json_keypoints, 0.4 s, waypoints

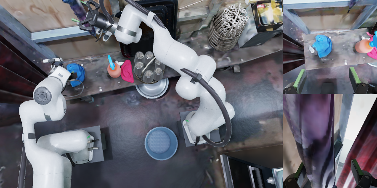R 627 210 1009, 44 87 24, -88 47 -8, 85. L 351 336 875, 48 1 -88, 0 -100 -1, 85. Camera 1 -20 1999, 16 -3 -99, -16 -99 0
{"right": {"points": [574.7, 105.5, 980.7, 673.5, 185.1, 1013.9, 580.6, 234.2, 1005.0]}, "left": {"points": [293.3, 334.3, 980.1, 351.0, 283.3, 874.2, 351.1, 388.2, 875.6]}}

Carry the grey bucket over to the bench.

{"right": {"points": [549.5, 52.6, 989.7, 648.4, 132.1, 1022.6, 555.4, 181.4, 1013.6]}}
